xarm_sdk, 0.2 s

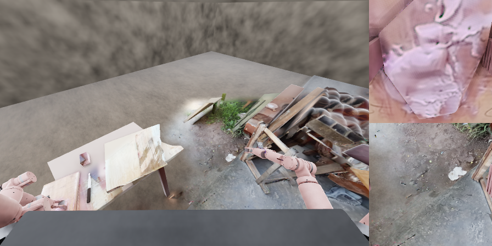R 575 -462 188, 73 -1 -68, 0 -100 2, 81. L 245 748 22, 0 0 -100, 45 -90 0, 71. Base. Camera 57 1 909, 73 0 -68, -1 -100 0
right.set_servo_cartesian([574.9, -461.7, 187.6, 178.3, -47.2, 1.3])
right.set_gripper_position(850)
left.set_servo_cartesian([245.3, 748.3, 22.3, 180.0, -0.1, 26.4])
left.set_gripper_position(746)
base.move(0.0, 0.0, 0.0)

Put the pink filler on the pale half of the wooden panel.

right.set_servo_cartesian([575.2, -461.8, 187.9, 178.3, -47.2, 1.2])
left.set_servo_cartesian([245.5, 748.5, 23.2, 180.0, 0.0, 26.5])
left.set_gripper_position(642)
